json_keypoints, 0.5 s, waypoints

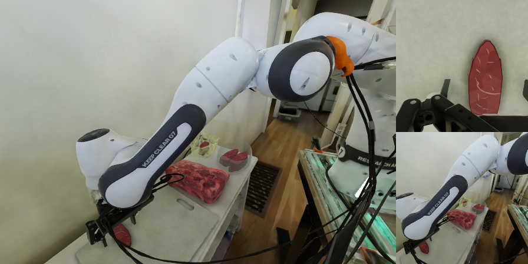R 665 342 21, 0 1 -100, 31 95 1, 88. Camera 322 562 523, 33 -85 -41, -93 -36 1
{"arm": {"points": [665.4, 340.2, 141.4, 648.0, 290.4, 20.8, 682.1, 393.1, 22.0]}}

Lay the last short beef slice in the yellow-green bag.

{"arm": {"points": [664.9, 339.3, 141.3, 648.7, 286.9, 21.7, 679.9, 390.2, 20.9]}}
